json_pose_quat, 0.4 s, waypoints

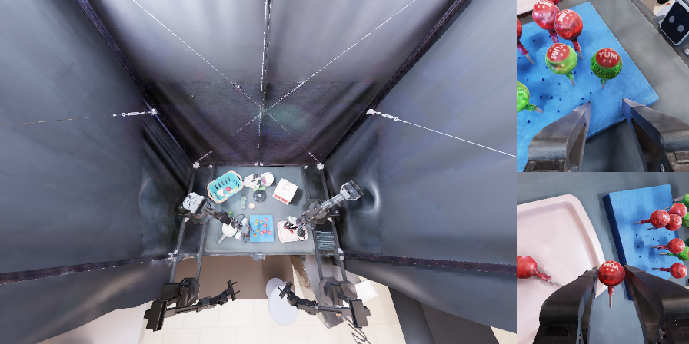R -135 -193 87, -32 63 -71, 24 78 58, 23. L -172 62 32, -32 -75 -58, -92 40 -1, 31. Camera -252 44 1246, 44 -3 -90, 0 -100 3
{"right": {"position": [-0.135, -0.193, 0.087], "rotation": [0.195, -0.060, -0.922, -0.330], "gripper": 0.023}, "left": {"position": [-0.172, 0.062, 0.032], "rotation": [0.379, 0.485, -0.746, 0.254], "gripper": 0.031}}

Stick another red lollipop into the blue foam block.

{"right": {"position": [-0.134, -0.157, 0.099], "rotation": [0.292, -0.191, -0.866, -0.358], "gripper": 0.008}, "left": {"position": [-0.170, 0.061, 0.029], "rotation": [0.374, 0.492, -0.745, 0.251]}}
